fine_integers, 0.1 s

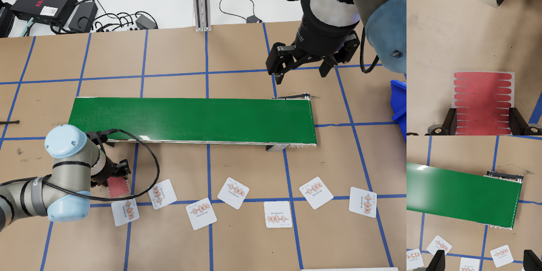R 495 -202 360, 6 -1 -100, 12 -99 2, 87. L 389 294 9, 0 0 -100, 33 -94 0, 59. Camera 173 -22 811, 41 4 -91, -2 -100 -5
49458,-20237,35966,31202,1851,995,8698,38865,29380,915,30957,5254,41,5944

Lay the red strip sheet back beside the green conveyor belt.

49459,-20237,35969,31202,1851,996,8693,38870,29378,1490,30982,5252,58,5011
